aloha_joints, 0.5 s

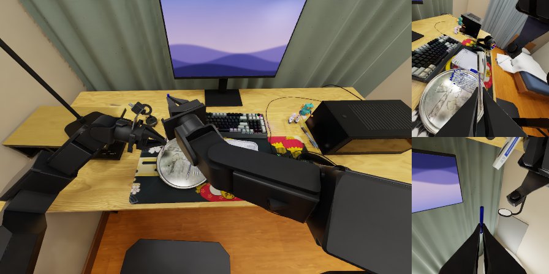R joints -138 37 121 -118 45 30 18, 591 -61 341, 82 57 2, -57 82 3, 4. L joints 73 -30 -55 94 107 -10 -59, 560 -13 197, 0 -93 -38, -92 -15 37, 7. Torso joints 197. Base. Camera 298 -162 594, 58 2 -81, 4 -100 0
[1.278, -0.524, -0.953, 1.646, 1.864, -0.173, -1.023, 0.07, -2.411, 0.651, 2.109, -2.066, 0.792, 0.529, 0.319, 0.04, 0.197, 0.000, 0.000, 0.000]

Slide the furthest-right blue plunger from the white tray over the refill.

[1.278, -0.524, -0.953, 1.646, 1.864, -0.173, -1.023, 0.00, -2.316, 0.682, 2.037, -2.100, 0.861, 0.607, 0.307, 0.01, 0.197, 0.000, 0.000, 0.000]
